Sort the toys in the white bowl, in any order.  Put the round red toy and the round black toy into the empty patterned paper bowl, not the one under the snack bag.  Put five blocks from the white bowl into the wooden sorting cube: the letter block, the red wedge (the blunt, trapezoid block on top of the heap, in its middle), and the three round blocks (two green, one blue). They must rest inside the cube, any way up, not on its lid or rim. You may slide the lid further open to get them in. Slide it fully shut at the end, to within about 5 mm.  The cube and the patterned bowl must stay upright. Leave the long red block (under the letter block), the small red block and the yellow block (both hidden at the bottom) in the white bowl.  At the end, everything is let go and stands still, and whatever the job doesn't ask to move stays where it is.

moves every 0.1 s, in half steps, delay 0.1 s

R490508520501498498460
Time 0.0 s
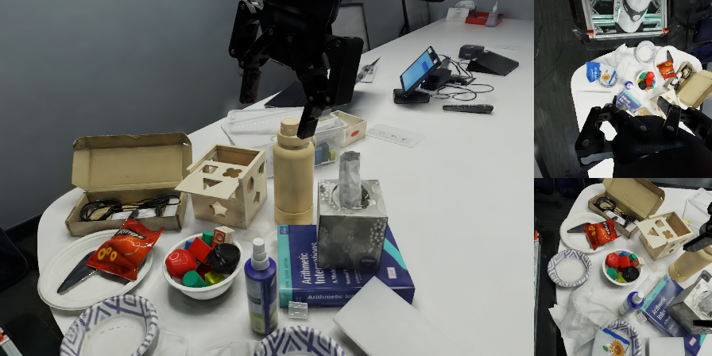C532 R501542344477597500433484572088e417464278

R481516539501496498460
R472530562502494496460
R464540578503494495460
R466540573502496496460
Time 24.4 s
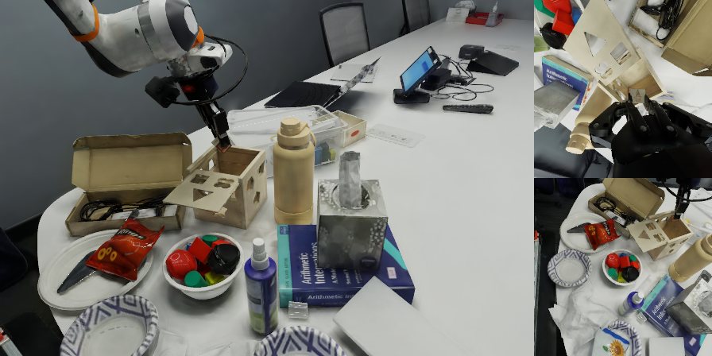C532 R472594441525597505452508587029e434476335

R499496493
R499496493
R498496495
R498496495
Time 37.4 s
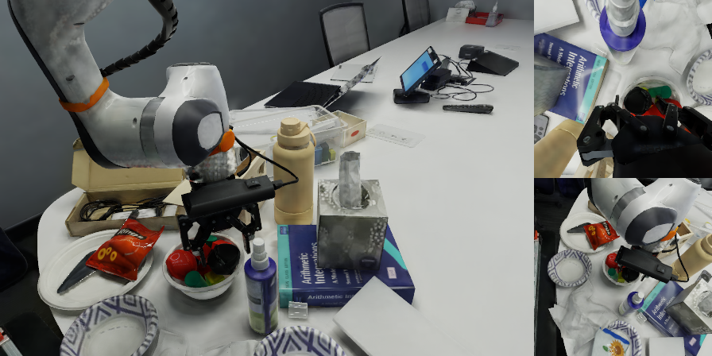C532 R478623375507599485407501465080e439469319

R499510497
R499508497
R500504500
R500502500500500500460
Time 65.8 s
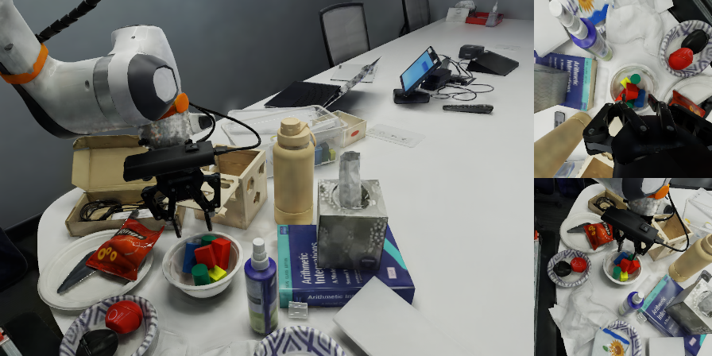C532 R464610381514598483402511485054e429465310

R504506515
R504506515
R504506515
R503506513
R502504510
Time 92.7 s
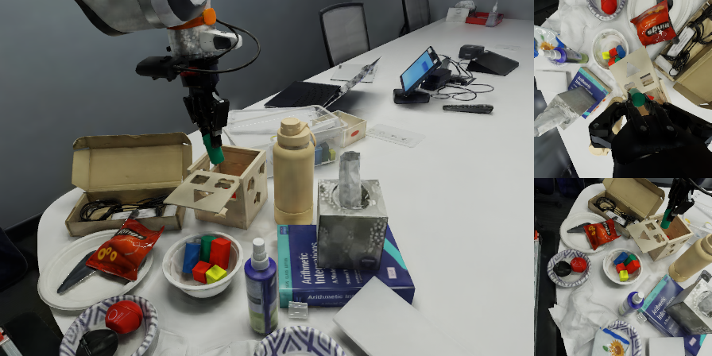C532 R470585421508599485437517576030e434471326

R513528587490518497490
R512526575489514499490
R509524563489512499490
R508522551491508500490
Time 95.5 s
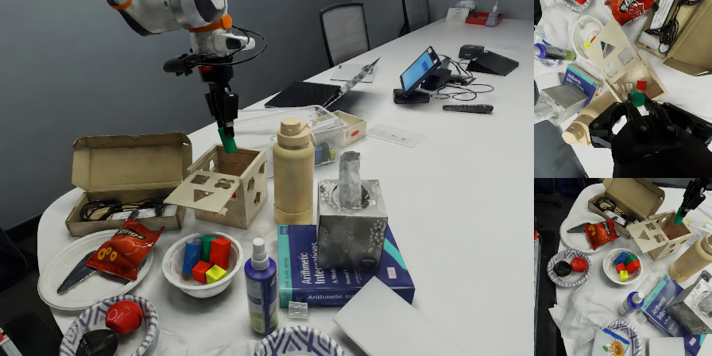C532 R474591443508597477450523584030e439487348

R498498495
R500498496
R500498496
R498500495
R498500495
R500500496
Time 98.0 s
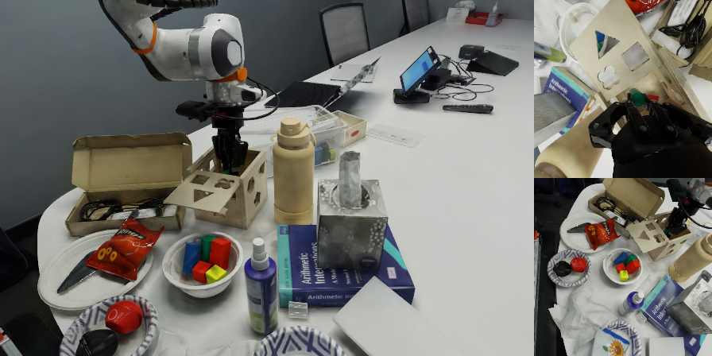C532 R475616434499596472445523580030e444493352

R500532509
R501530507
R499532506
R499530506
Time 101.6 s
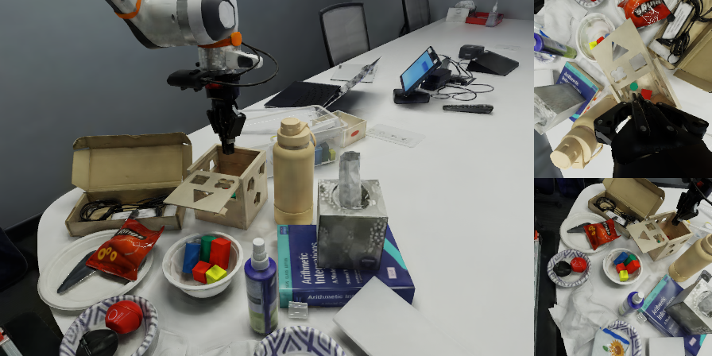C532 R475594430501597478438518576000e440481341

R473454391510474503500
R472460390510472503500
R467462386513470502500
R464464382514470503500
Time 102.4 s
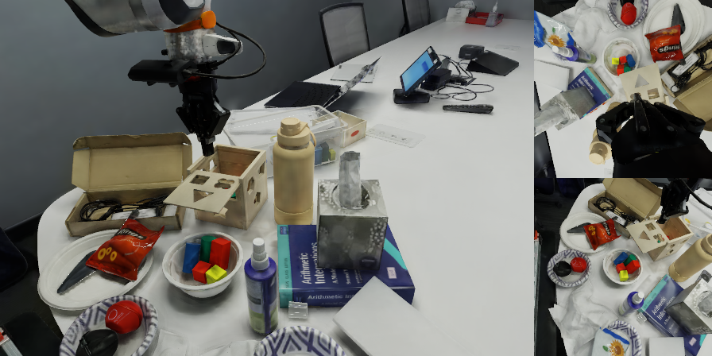C532 R468584405505599486420512559000e430466313

R450532397516472508500
R455554411516472508500
R464564429514476507500
R472578444513478509500
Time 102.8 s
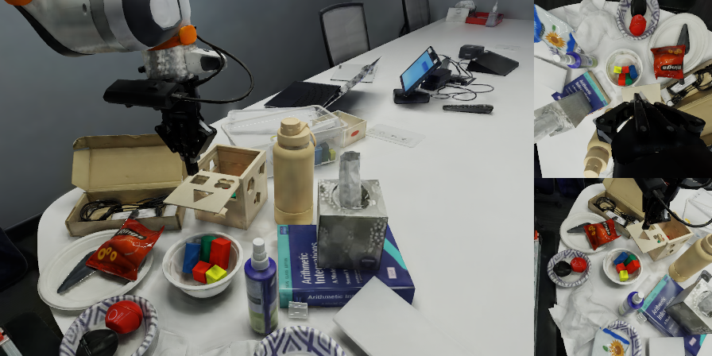C532 R462590394505600491413508548000e426463303

R480586459513478509500
R487568471512482508500
R492568480510484507500
R495570488508486506500
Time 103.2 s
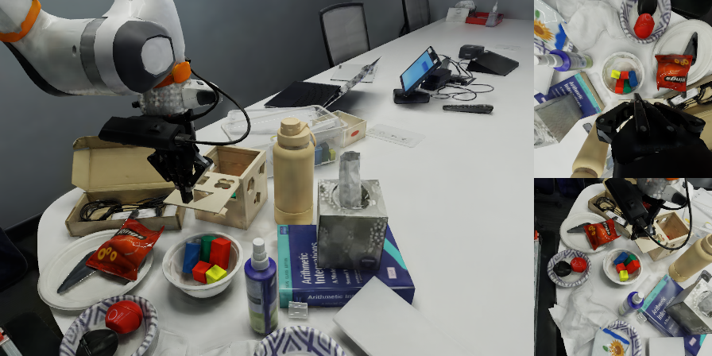C532 R460601390503600496408504540000e427463304

R495554491508490506500
R497552492505492507500
R497550492506492505500
R499536493504494504500
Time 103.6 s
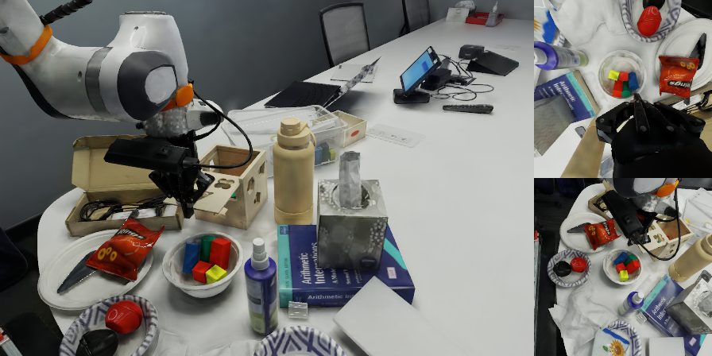C532 R460608390502600498407502536000e429464308

R502524501504496504500
R506512510504498504500
R507504512
R509502518
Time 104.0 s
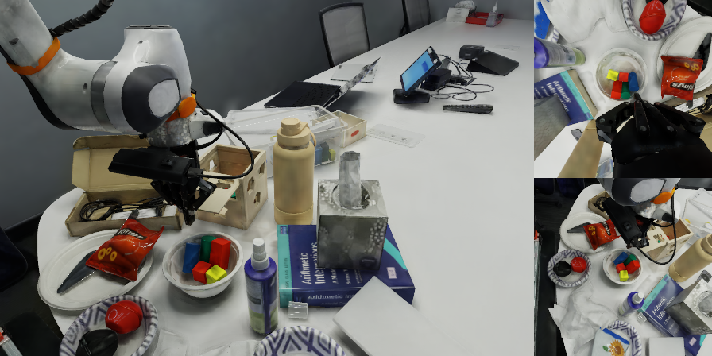C532 R460611390501600498406502535000e430465311

R509502518
R509504518
R509504513
R509504513
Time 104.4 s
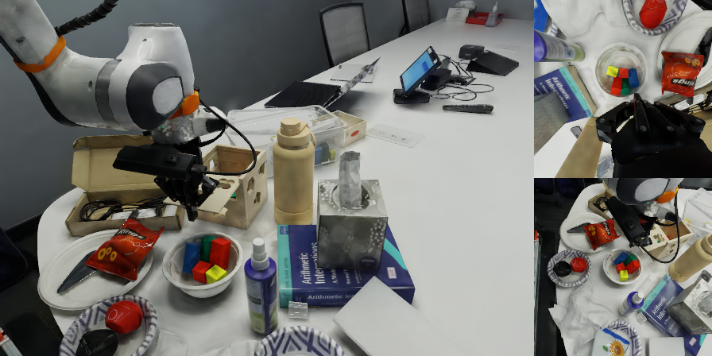C532 R461611393501600499406501535000e431465313

R508504515
R510502516
R507502512
R505502507
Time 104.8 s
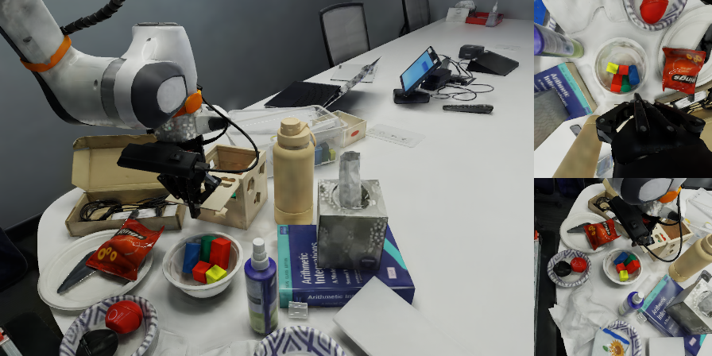C532 R462611395501600499406501535000e431466314

R504502502
hold
hold
hold
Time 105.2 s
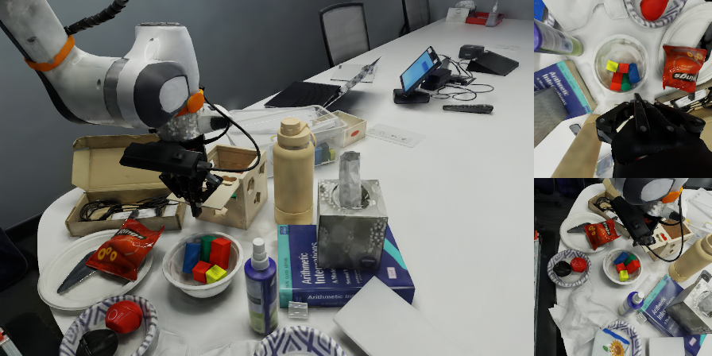C532 R462611396500600500406500535000e432466315

hold
hold
R496500500
R496500500
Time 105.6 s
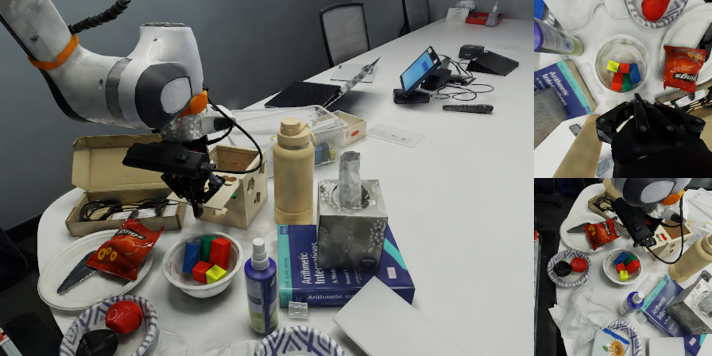C532 R462611396500600500406500534000e432466315

hold
hold
hold
hold
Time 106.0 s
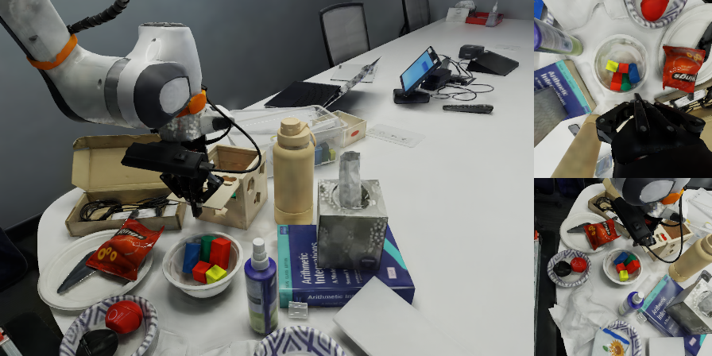C532 R462611396500600500406500534000e432466315

R494506486
R488510474
R483518463
R480522455
R483530463
R486536471
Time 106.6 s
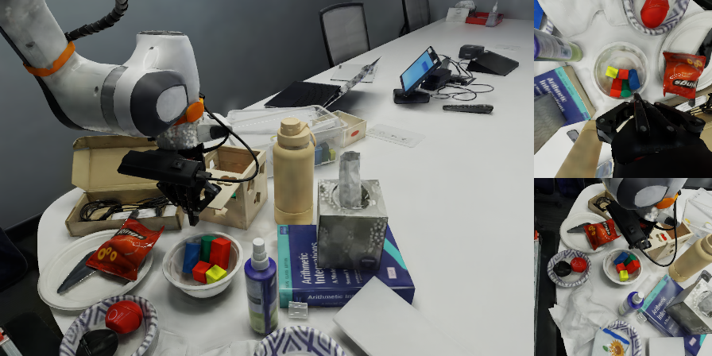C532 R460615391499600498406500534000e432466316

R489542481
R494550490
R496548494
R496544496
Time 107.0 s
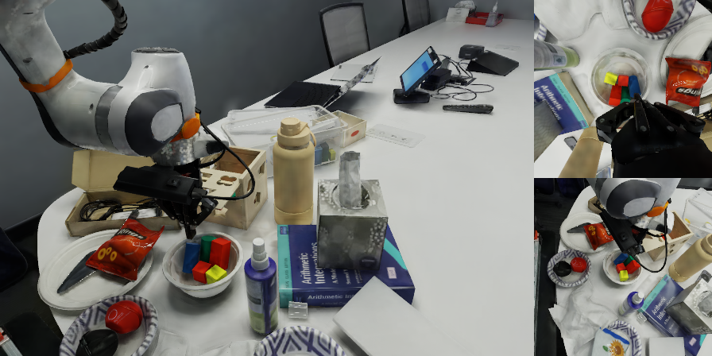C532 R459621388499600499406499534000e433467318

R497530496
R498516499
R497510496
R496510496
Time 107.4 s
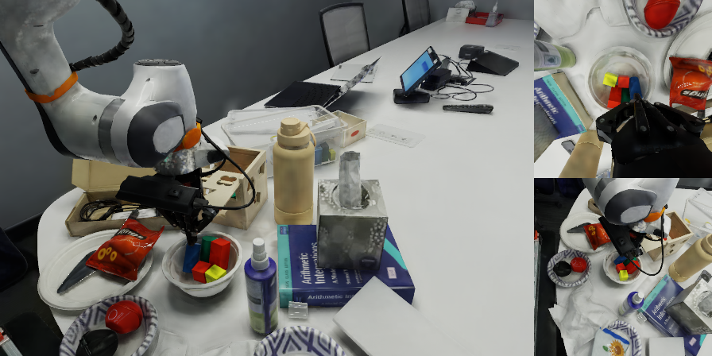C532 R459623388499600499406499534000e434468321

R496510496
R496510496
R495510487
R493508479
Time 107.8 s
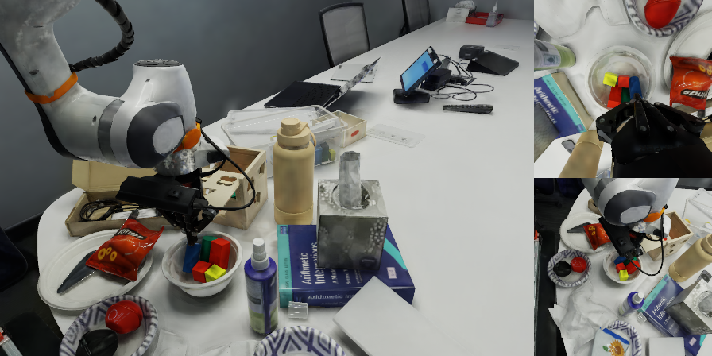C532 R459623389500600500406499534000e434468321

R491508469
R488508461
R485508453
R484508447
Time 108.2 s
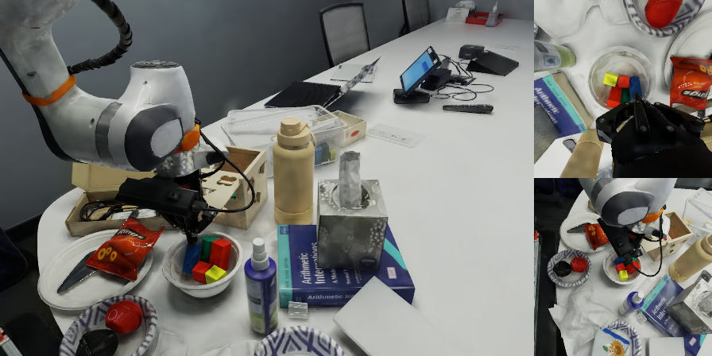C532 R459623388500600502406500534000e434468320

R483510445
R484510441
R485514439
R485516439
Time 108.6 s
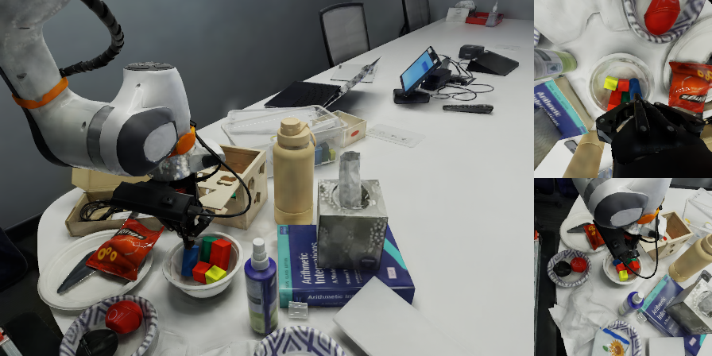C532 R458623384500600502406500535000e433467317

R485518439
R484522441
R486520451
R489518463
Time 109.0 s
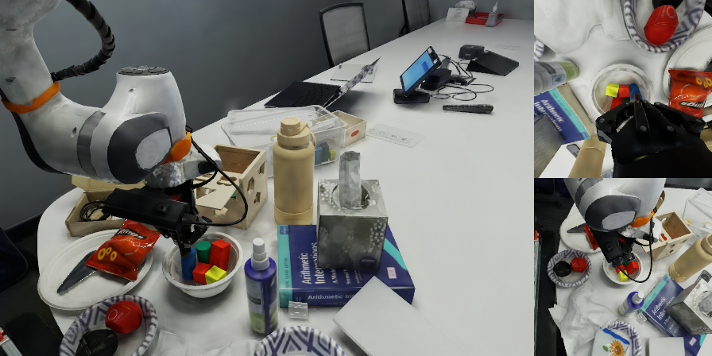C532 R456624378500600500406500535000e432466315

R496510480
R498508486
R499492488
R500478491
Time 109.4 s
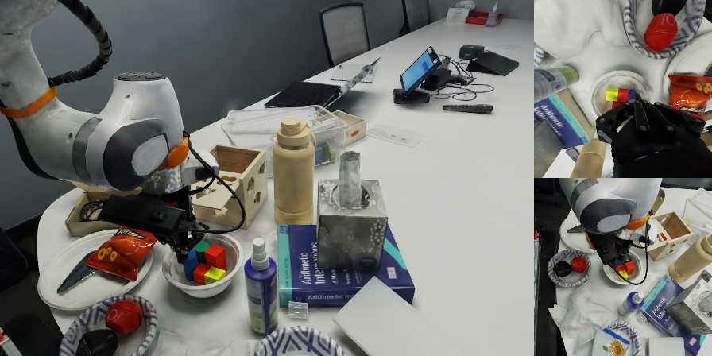C532 R456624378500600501406500535000e432466315

R500476491498482499500
R499474493498466499500
R501472494496454498500
R501472494496448498500
R500474496496444498500
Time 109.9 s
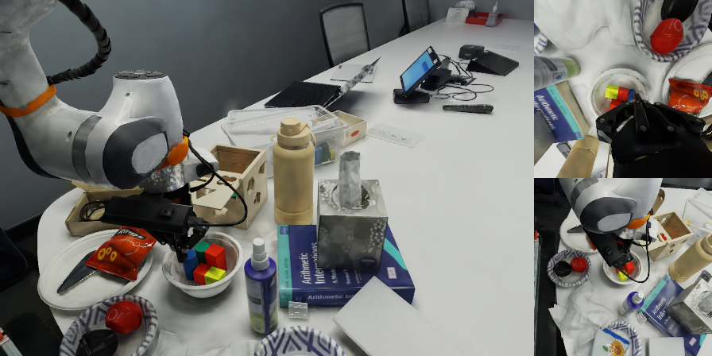C532 R456624378500600500402500521000e432466315

R502474496496442498500
R501476498499442497500
R501476498499442497500
R500476500499442497500
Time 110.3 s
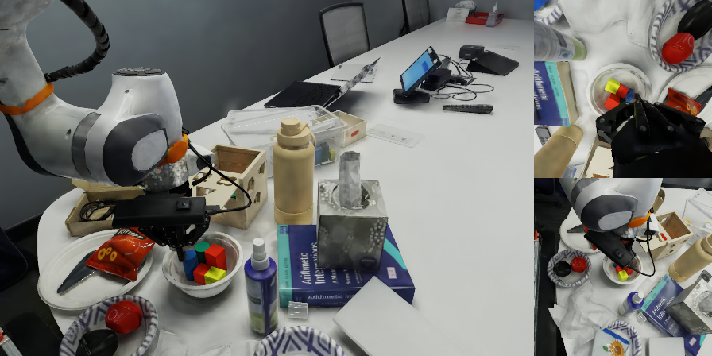C532 R456623378500600500400500494000e432466314

R500476500497442496500
R500476500497442496500
R503476499497442496500
R503476499499442497500
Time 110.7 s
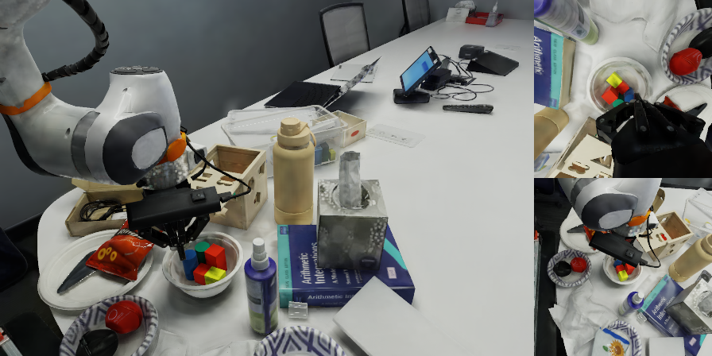C532 R456622378501600500407501463000e431466313

R503476499499442497500
R503476499499442497500
R503476499499444497500
R503476499499444497500
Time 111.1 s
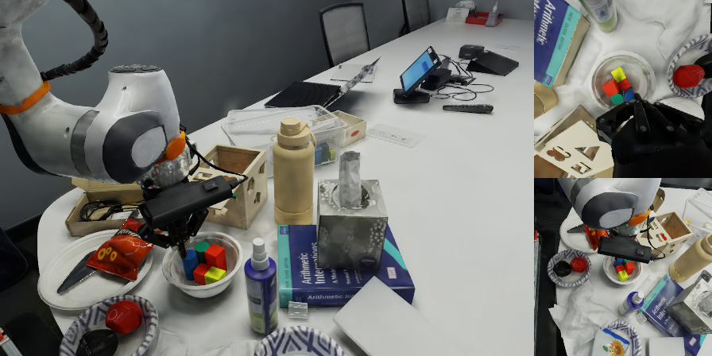C532 R456622379502600501421502439000e431465313

R504476500499444497500
R504476500499442497500
R504476500500442496500
R504476500502442496540
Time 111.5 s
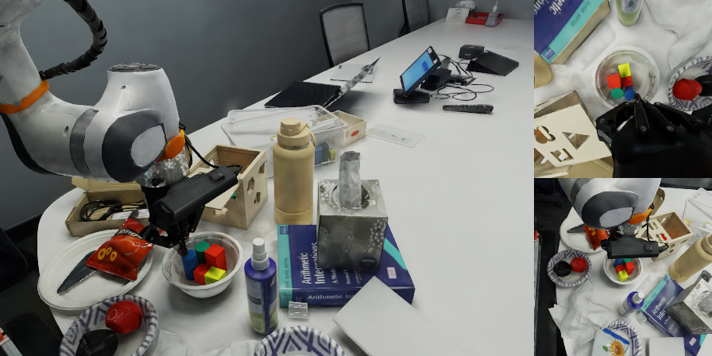C532 R456621379502600501438502422000e431465313

R504476500502442496540
R504476500501442498540
R504476502501444498539
R503478504501444498531
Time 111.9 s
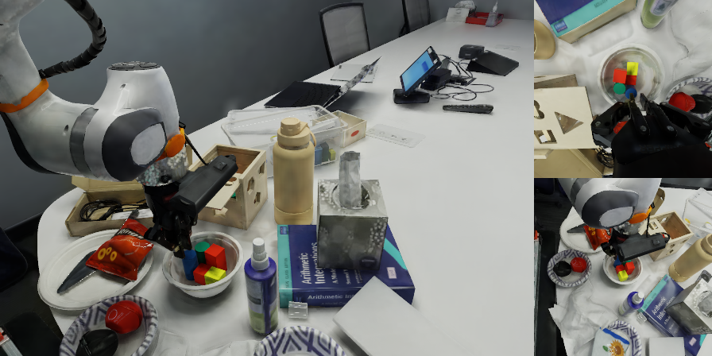C532 R457621380503600502466503406028e431465312

R502476505503444499523
R501478503503460499514
R501478503503478499506
R501480503503490499500
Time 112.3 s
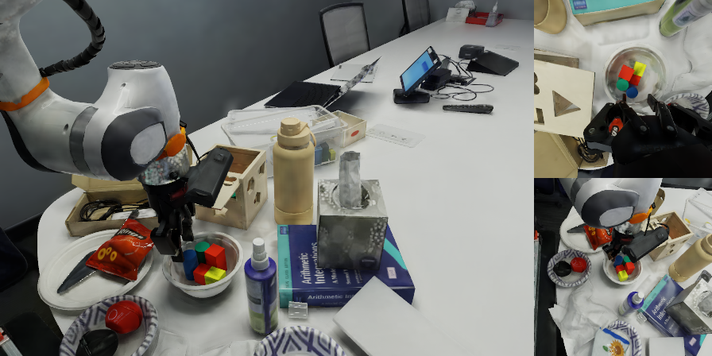C532 R457620380503600503487503401051e431465312

R500480500503494499500
R500480500
R502480501
R500482500
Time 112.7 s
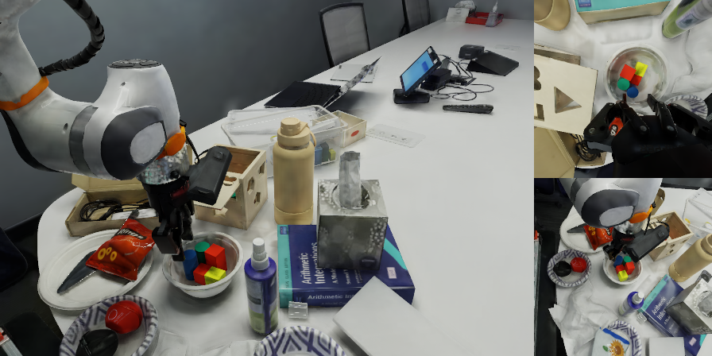C532 R457619381503600504489504401051e430465311

R500486496
R496492494
R496498494
R497502496
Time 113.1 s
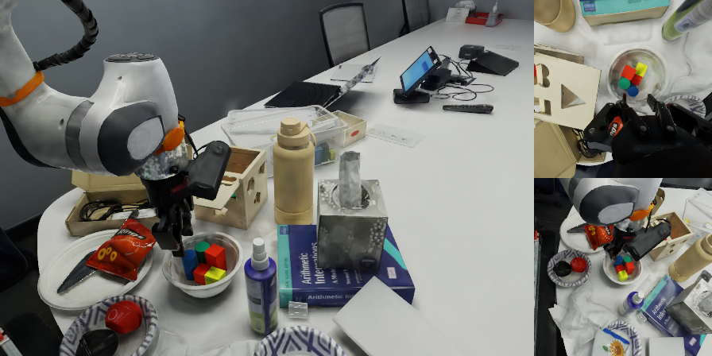C532 R457618380503600505490505401051e430464309

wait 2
R501504503
R501504503
R501502503
R501502503
R501502503
R501502503
R501502503
R501502503
R501502503
R501502503
R501502503
R503502504
R503502504
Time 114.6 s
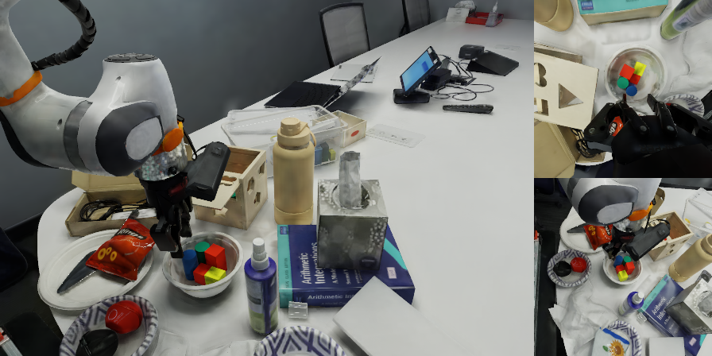C532 R457618380503600504489504401051e429464308

hold
hold
hold
hold
